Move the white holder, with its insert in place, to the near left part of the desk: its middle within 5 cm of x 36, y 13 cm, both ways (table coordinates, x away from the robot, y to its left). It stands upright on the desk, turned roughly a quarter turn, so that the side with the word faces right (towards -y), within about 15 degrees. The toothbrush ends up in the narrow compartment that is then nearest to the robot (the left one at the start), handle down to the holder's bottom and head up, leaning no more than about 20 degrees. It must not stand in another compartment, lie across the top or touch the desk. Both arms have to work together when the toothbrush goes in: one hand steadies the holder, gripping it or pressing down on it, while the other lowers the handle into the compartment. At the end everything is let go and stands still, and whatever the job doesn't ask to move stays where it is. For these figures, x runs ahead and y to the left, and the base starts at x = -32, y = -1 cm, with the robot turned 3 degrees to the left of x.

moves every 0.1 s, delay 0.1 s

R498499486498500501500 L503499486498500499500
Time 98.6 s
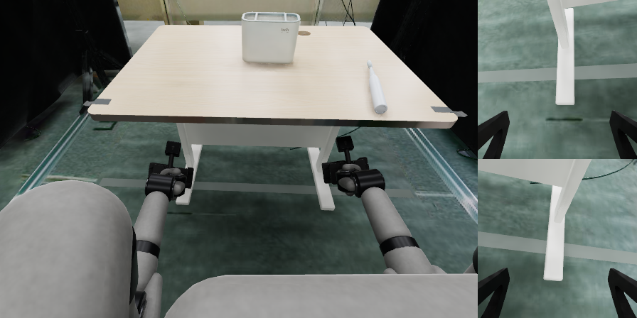C546 R586653387514562577598479500089e574604267 L443656385487565575598520499089e454604266

R496498473496501503500 L509498472496500497500
R496500463494501503500 L510499463494500496500
R497503460493501503500 L508501460493499496500
R500501461494501502500 L508499461494499496500
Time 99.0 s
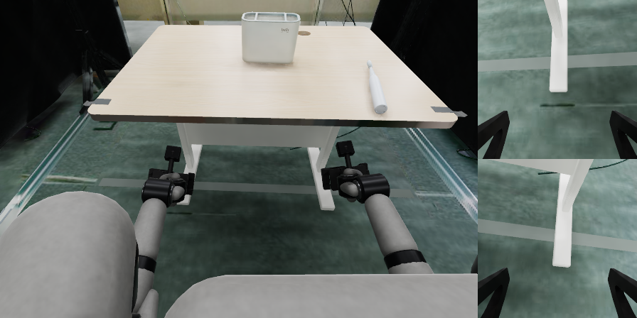C546 R582652377510567573599483501089e574607260 L446654375490570571599517498089e453606259

R502500475496501501500e495506481 L506500475497499498500
R501501475496501502500e493506481 L506501475496499498500e508506481
R498499469495501503500 L508499468494499497500e508506477
R494498463494501504500 L509496463495500496500
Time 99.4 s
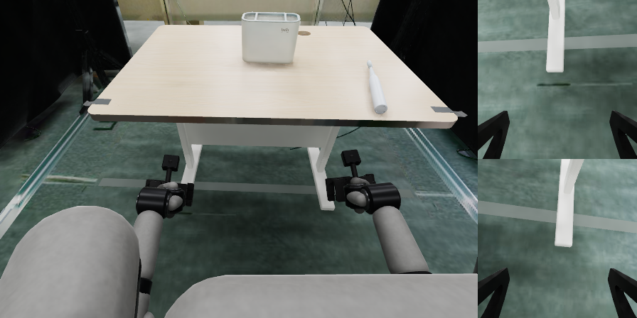C546 R582652365510572569599486501089e574609251 L447653363490574567599514498089e453609250

R497501473495501502500 L509500474496500496500
R499501474496501502500 L508501473495500496500
R497499468495501503500 L509499468495500496500
R496499462494501503500 L511496463495500496500
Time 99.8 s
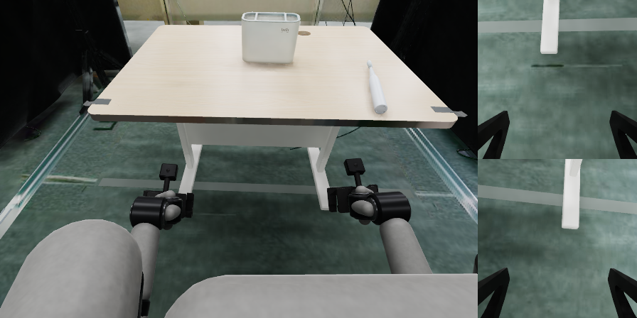C546 R579651354507576564600490500089e572610243 L449652351493578562599510499089e455610241

R498501473495500502500 L509502472495500497500
R498500474496500502500 L508499474496500497500
R497498469495500503500 L508496469495500496500
R494499462494500504500 L511495462495500495500
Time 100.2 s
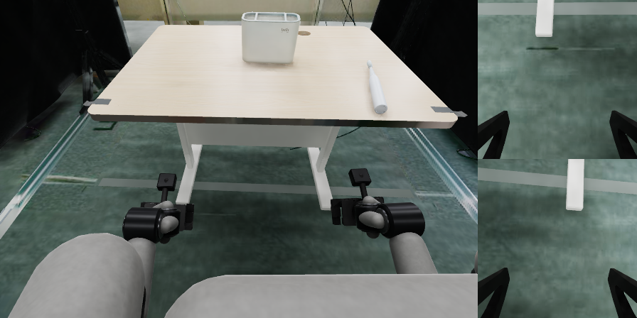C546 R578651342505580559600494500089e572610235 L451651340495582558600507499089e456610233

R497501473495500502500 L509500473496500496500
R495496474496498502500 L507495480496500497500
R492491470496497503500 L507489481496500497500
R496490467495496500500 L502486481497500500500
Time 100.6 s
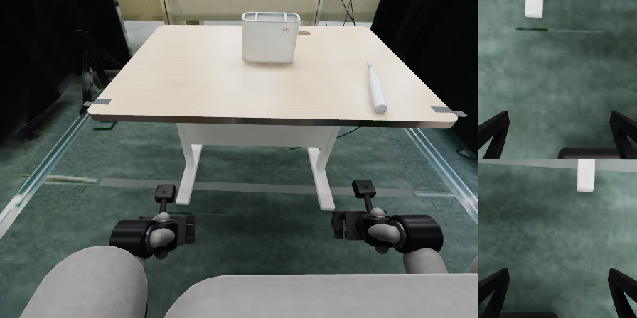C546 R574650331499584555600500501089e574608227 L454650329500585552600501500089e454607226

R494486474495494500500 L504482485
R494477482497492499500 L504478487498500499500
R493474489499491499500 L504475493
R494475492499491498500 L502474496
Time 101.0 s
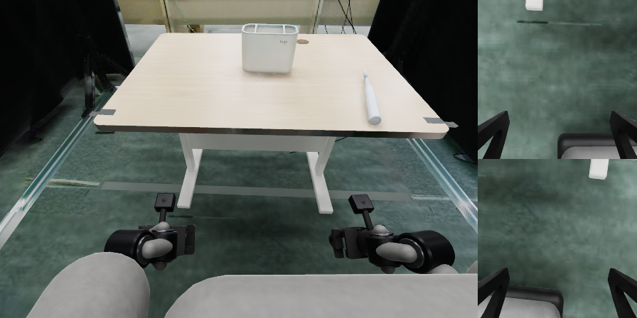C546 R572653323493586550599502511089e589601222 L456652323499586550600500501089e451605222

R492475494499490499500 L502474498
R490475495500489500500 L502475498
R491475495500489499500 L502475499e491479502
R494478495499489497500 L501477500
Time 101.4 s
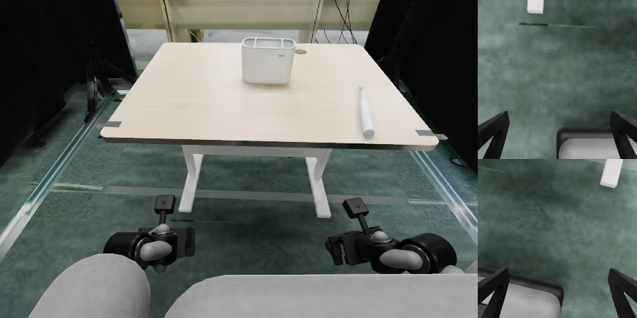C546 R569653317487586549597502523089e599594220 L456652320500587550600500500089e450603219

R491475498500490499500 L502475500
R491474498500490499500 L502474501
R490474497500489500500 L502474501
R492474498501489499500 L503474500
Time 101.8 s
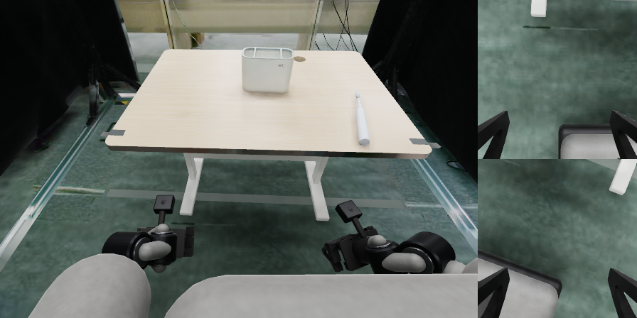C546 R562653321481587546594502535089e606586231 L453651326499587550600501500089e446603225

R493474498501490499500 L503474500
R492474497500490500500 L503474501
R492473497500489499500 L504474501
R492473497501489499500 L504474500
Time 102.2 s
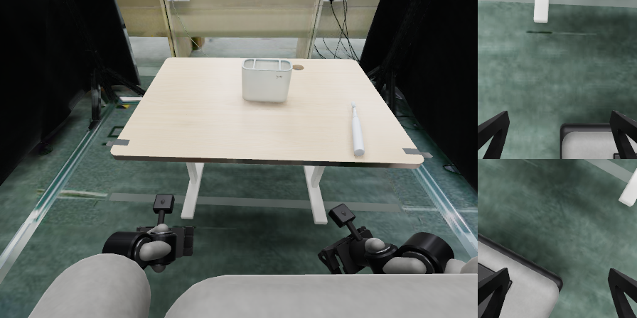C546 R561650315475587543588502548089e615576231 L455648321498586550600502501089e450600220

R493473497501490499500 L504474500
R494474497500490499500 L505475499
R493474496500490499500 L505475499
R493473497501490499500 L505476499
